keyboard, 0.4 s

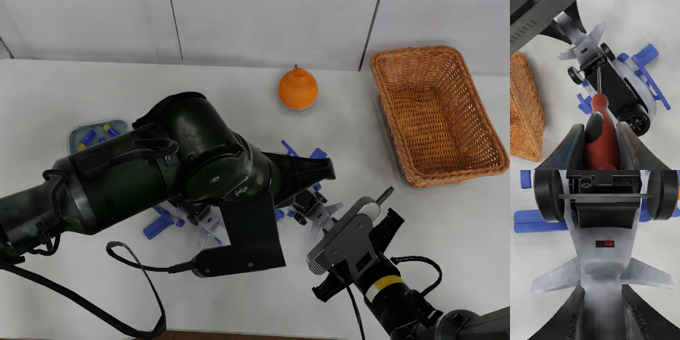R 123 651 254, -32 53 78, 67 -46 59, 16. L 27 490 236, 33 90 29, -93 36 -3, 18. Camera 761, 0 88 48, 100 0 0

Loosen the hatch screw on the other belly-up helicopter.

R> d1 x16 L> x18
